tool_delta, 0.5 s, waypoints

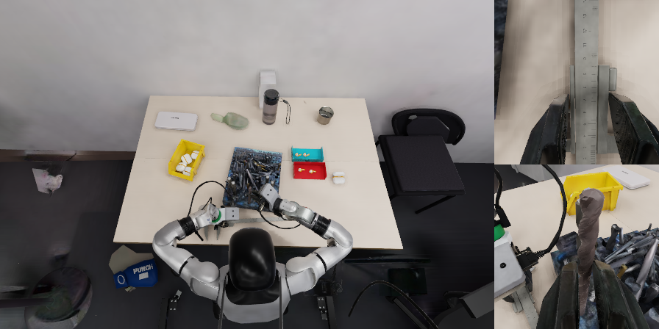R 10 907 335, -82 31 48, 51 3 86, 11. L -94 1061 266, 36 93 2, 5 0 -100, 29. Camera 1076, -1 89 45, 100 1 0

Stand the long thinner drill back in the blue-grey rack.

R487499504501500500489 L500500500500500500471
